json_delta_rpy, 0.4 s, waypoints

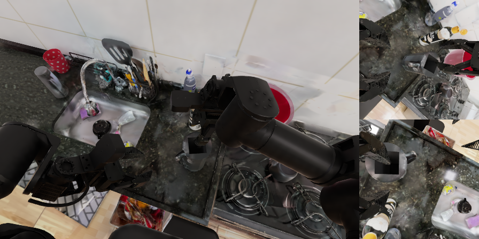R 423 36 225, -9 23 -97, 93 38 1, 59. L 265 149 250, 48 -43 -77, -67 -74 0, 54. Camera 163 8 815, 44 14 -89, 31 -95 0

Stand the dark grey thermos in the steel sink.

{"right": {"position": {"x": 2.3, "y": -1.0, "z": 10.7}, "rotation": {"roll": -0.2, "pitch": -0.6, "yaw": 0.0}, "grip": 0.64}, "left": {"position": {"x": 0.1, "y": 0.0, "z": 0.1}, "rotation": {"roll": 0.1, "pitch": -0.1, "yaw": 0.0}, "grip": 0.58}}
